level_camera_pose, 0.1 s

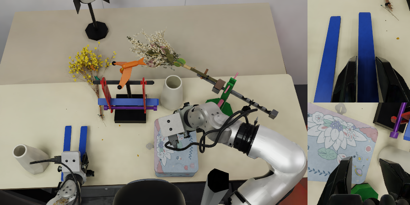R 59 710 298, -35 91 24, -27 -34 90, 33. L -236 832 243, -5 52 85, 100 1 5, 21. Camera 864, 0 89 46, 100 1 0
R515677325465591524473466590033 L441708311495552585600501505021

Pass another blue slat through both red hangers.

L446700312506550586599503491000
